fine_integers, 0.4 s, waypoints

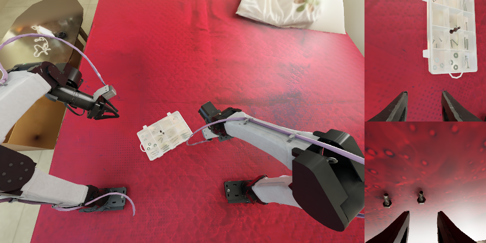R 267 -252 40, 19 -44 -88, 96 25 8, 27. L 331 237 153, -10 -60 -79, -81 -42 42, 33. Camera 108 -32 633, 34 -2 -94, -5 -100 0
26742,-25233,3962,16595,21033,-3275,2701,33077,23717,15284,22130,-11761,2766,3302

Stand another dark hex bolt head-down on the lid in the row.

26868,-25310,3162,16639,21080,-3646,2770,33073,23731,15284,22136,-11773,2766,3211
